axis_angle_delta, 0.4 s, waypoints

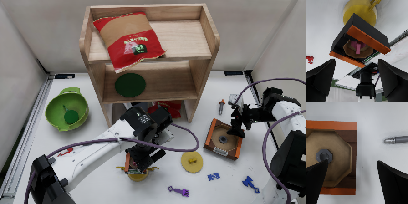R 398 -349 86, 29 64 -71, 91 -41 1, 88. L 221 61 150, 5 0 -100, -82 -57 -4, 76. Camera 0 11 831, 56 -2 -83, -1 -100 2

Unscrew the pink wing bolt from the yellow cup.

right position: 0.0 0.0 0.0; rotation: 0.33 0.94 -0.04 0.1; gripper: 8.9
left position: 0.0 -0.8 -0.3; rotation: -0.14 0.59 -0.79 4.1; gripper: 7.7
